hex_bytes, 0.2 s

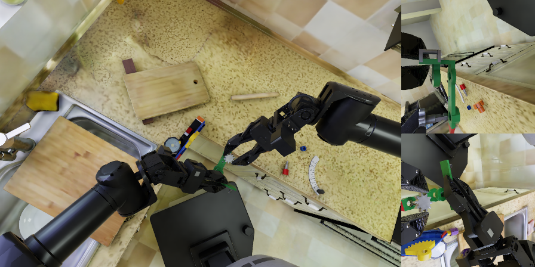R 181 617 49, -52 74 -43, -75 -15 65, 33. L 172 659 -32, 85 50 -18, 41 -38 83, 6. Camera 799, 14 97 19, 99 -14 0

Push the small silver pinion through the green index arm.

7DD80180B800800800FFF800800800800800800FFF
